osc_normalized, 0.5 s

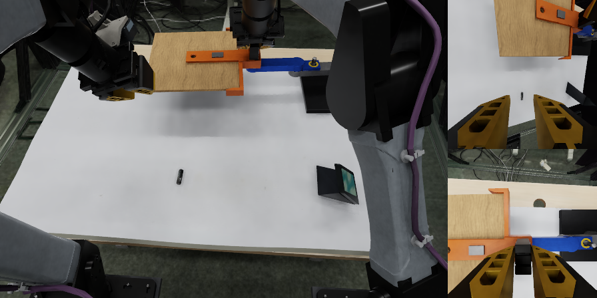R 497 -20 136, 45 2 -89, 6 -100 1, 20. L 312 182 169, 32 -33 -89, 2 -94 35, 30. Camera -85 -3 556, 58 6 -81, 6 -100 -3

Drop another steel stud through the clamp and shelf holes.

[0.011, 0.008, -0.005, 0.008, -0.015, -0.003, 0.88, -0.265, -0.310, -0.261, 0.319, 0.456, -0.221, 0.35]
